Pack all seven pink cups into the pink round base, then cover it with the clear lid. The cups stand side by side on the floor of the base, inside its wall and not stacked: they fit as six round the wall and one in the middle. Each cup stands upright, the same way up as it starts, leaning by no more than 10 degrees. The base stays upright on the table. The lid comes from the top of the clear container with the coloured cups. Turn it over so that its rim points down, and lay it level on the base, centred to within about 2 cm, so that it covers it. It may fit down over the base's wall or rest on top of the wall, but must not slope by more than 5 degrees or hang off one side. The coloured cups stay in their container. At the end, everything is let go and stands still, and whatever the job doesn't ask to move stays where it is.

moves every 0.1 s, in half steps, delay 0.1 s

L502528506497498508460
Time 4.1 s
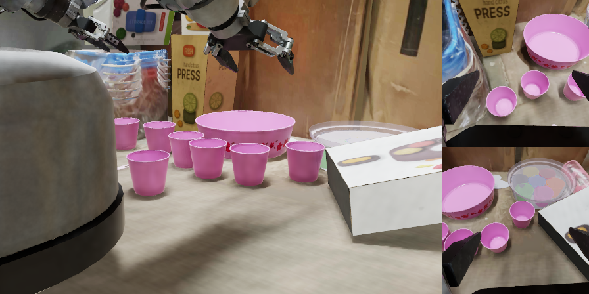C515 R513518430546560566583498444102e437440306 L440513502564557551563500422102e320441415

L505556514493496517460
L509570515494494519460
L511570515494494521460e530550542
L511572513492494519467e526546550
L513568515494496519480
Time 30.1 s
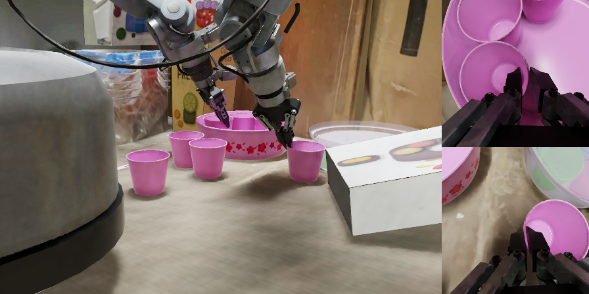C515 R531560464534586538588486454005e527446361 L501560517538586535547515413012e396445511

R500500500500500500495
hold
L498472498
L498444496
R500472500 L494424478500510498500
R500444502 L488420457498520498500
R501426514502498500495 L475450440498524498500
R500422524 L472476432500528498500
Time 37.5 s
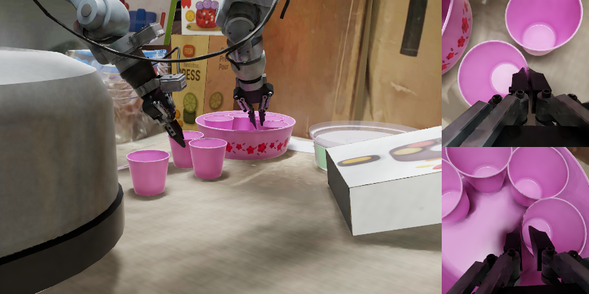C515 R518557509518586547598486487013e528437404 L478560468551586502480514403003e386439517

R484430475502504506500
R482450473502504506500
R475468466505506508500
R470482448503508510500
R471494440501508510500
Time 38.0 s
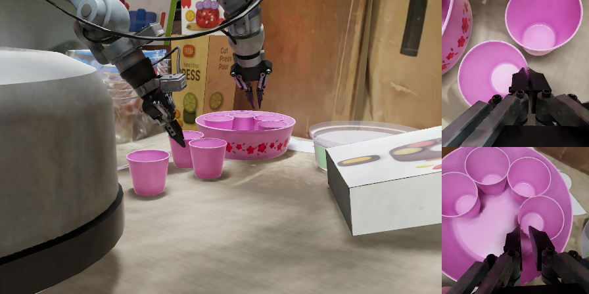C515 R515545501517586548598491481013e534432394 L478560468551586502480514403003e386439517

R467500443503508512500 L500484500
R467506437503508512500 L502470500
R469510436501508510500 L506462499
R467510437503508510500e495518438 L510452499
R464510433503510512500e492518432 L508446503
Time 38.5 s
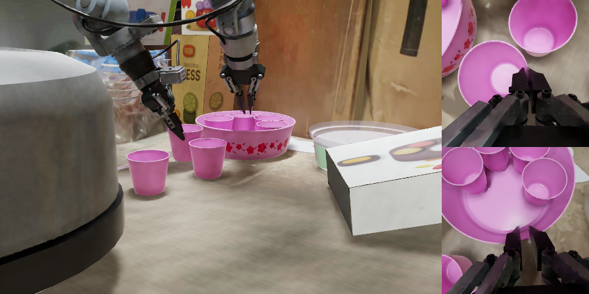C515 R508545486513586549597500474013e536433381 L477556469551586502480514403003e385436519

R468512434501510512500 L512446503
R469508438503508510500 L517446507500498498498
R469508436503510510500 L521446512
R468512434501508510500 L523448514
R469510440501508510500 L532450525500496498498
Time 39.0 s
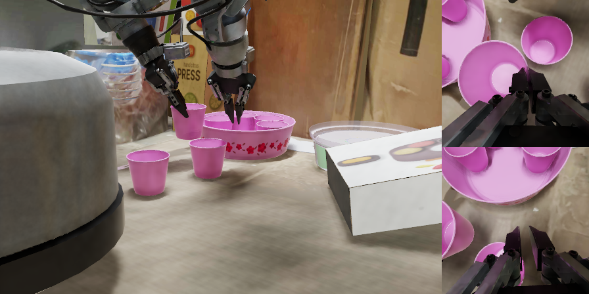C515 R501548470510586550594509466013e535435367 L480544471551586503481514403003e383431522

R473508442501508510500e489506447 L541452535500494498498
R479506460501504506500e489506461 L535464529
R491502485 L537476533500496498498
R496498502 L542484541500494500498e533476511
L544484540e535474511
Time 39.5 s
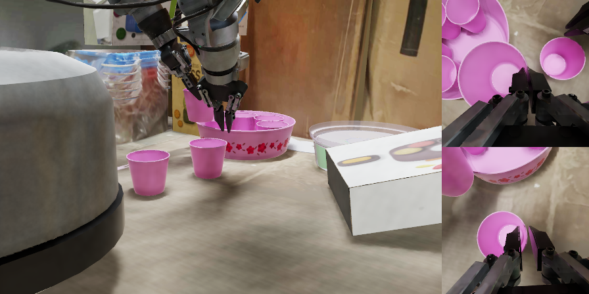C515 R497549461508586550592514462013e534436359 L487536479551586504485514402003e384427524

L544494540502496500498
L542506545500494502498
L542500543
L544500544502494498498
L550504546500494500498
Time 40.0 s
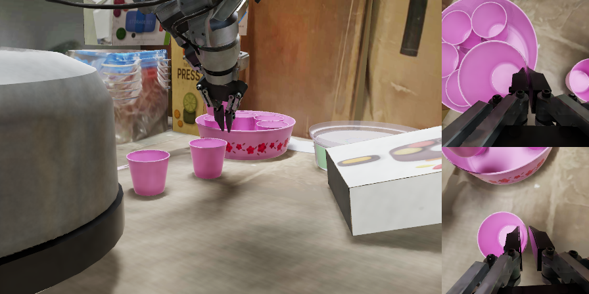C515 R497549461508586550591514462013e534436359 L497536489551586507489514402003e391423525

L544500542e538486501
L540498541502494498498e534484501
L533504535
L531504530500496500498
L526502526
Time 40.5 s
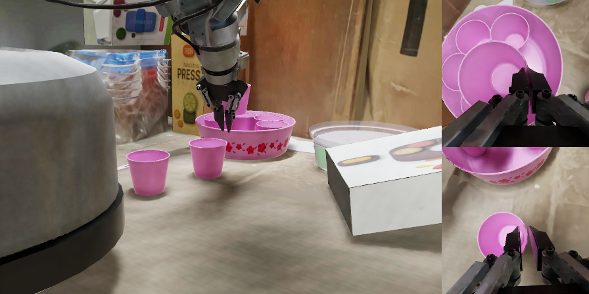C515 R497549461508586550591514462013e534436359 L507537499551586509494514401003e398422525

L519500516
L517498513
L517498511502498500498e524486500
L519496510e526484500
L515498509
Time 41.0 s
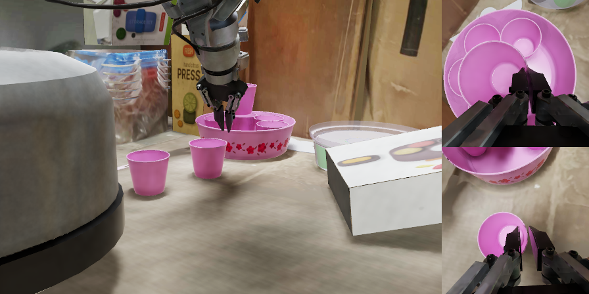C515 R497549461508586550591514462013e534436359 L511537503550586510496514401003e402421525

L511502511
L511502509500498500498
L509500507
L506498501e512490501
L506498498e512490501
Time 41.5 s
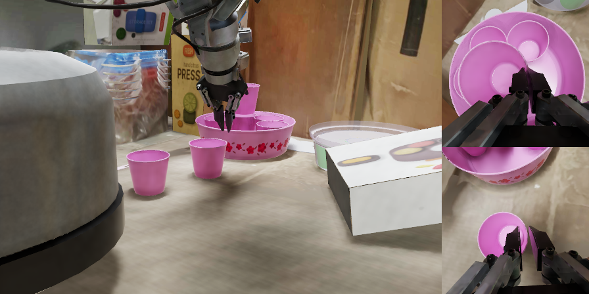C515 R497549461508586550591514462013e534436359 L513537505550586511497515401003e404420525

L504498498
hold
hold
hold
hold
hold
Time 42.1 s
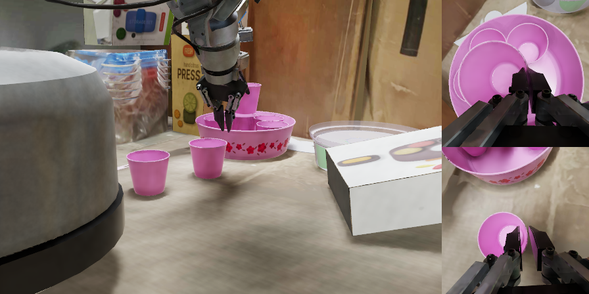C515 R497549461508586550591514462013e534436359 L513537505550586511497515401003e406419524

hold
R500524500500500500515 L500526500
R498548500500500502515 L500550500
R499556494498500500512 L496568498
R503548492 L494564501
R502536496 L496552502
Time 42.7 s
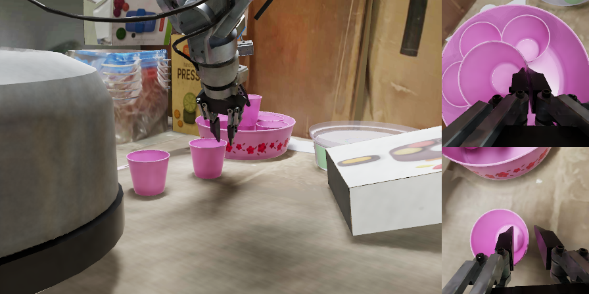C515 R496556462508586551591514462027e532439361 L514546505551586511497515401003e408423522

R502520496 L496542502
R502508496 L498534502
R500504496 L498530500
R500504496 L498524500e497520490
R500504496 L498518500e495518492
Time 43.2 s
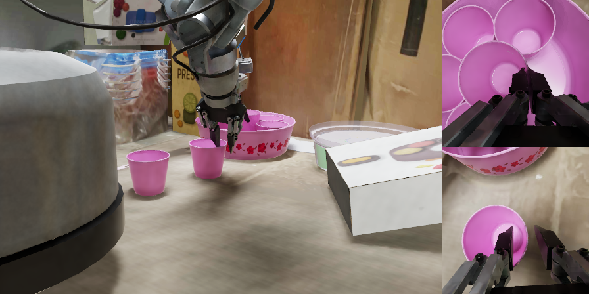C515 R497560461508586551591514462027e531441362 L514555505550586512497515401003e410429519

L500514500
L502514500
L502514500
L500514500
L500508500
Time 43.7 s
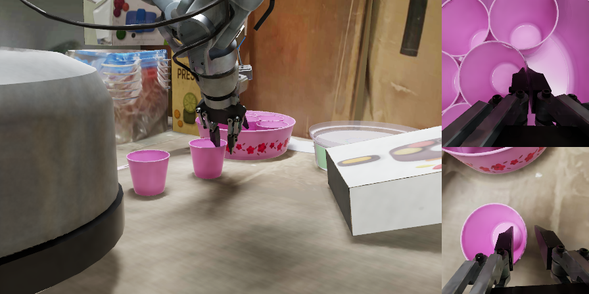C515 R497560461508586550591514462027e531441362 L513559505550586512497515401003e410432517

L500504498
hold
hold
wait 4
R500500500500500500472 L500500500498500500514
R500500500500500500472 L500500500498500500510
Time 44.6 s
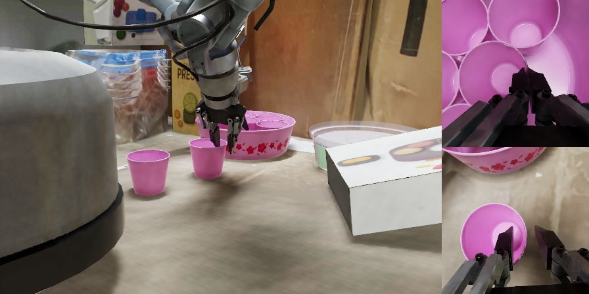C515 R497560461508586550591514462023e531441362 L513559505550586511497515401004e411432517

R500500500500500500482 L500500502500500500507
hold
hold
hold
L500472500
L498444498
